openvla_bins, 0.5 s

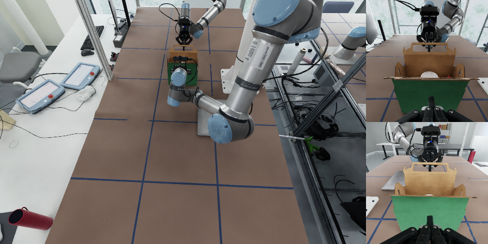R 6 -536 1382, -5 100 -5, -100 -4 4, 0. L -8 -340 1245, 5 -38 92, 100 4 -4, 0. Camera 1013, -1 -58 -82

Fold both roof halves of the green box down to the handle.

128 129 127 128 129 128 1 128 128 128 128 128 128 0
